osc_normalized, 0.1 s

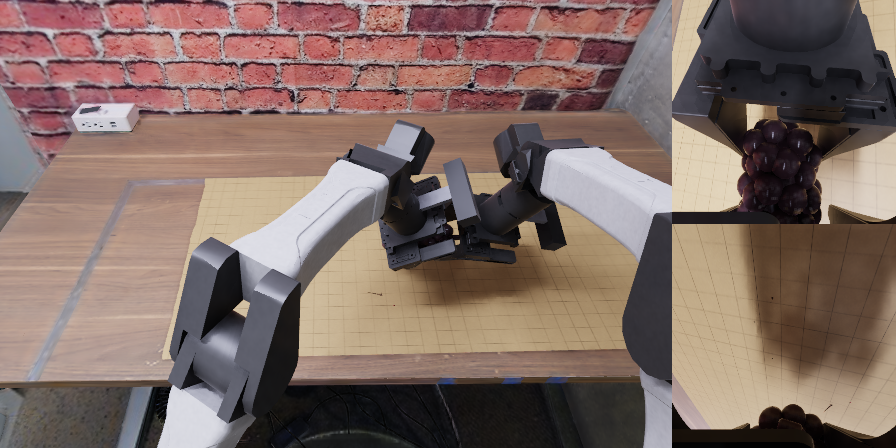R 489 -131 98, 28 32 -90, -95 0 -30, 61. L 481 -74 92, 28 -51 -81, -96 -8 -28, 74. Camera 7 45 641, 69 -1 -72, -2 -100 -1

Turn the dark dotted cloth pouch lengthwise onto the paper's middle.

[0.021, -0.047, -0.007, 0.000, -0.001, 0.007, 0.43, -0.045, 0.068, 0.071, 0.003, 0.003, 0.001, -1.00]
